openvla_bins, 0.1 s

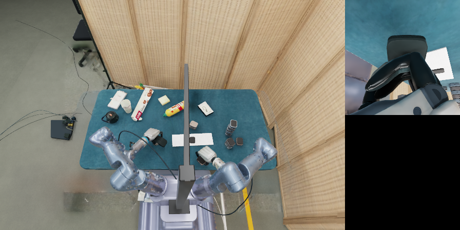R 193 297 1188, -32 70 64, -62 -67 41, 57, tips -25 92 116, -40 139 132, -35 80 77, -48 80 63, -63 77 56. L -96 184 1281, 53 66 54, 46 -75 47, 46, tips 13 96 110, 33 138 133, 34 76 83, 44 79 65, 61 78 58. Camera 1266, -1 -53 -85

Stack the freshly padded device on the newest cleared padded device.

136 127 126 128 129 133 94 128 128 128 128 128 128 128 128 128 128 128 128 128 128 128 128 128 128 128 128 128 73 128 128 128 128 128 128 128 128 128 128 128 128 128 128 128
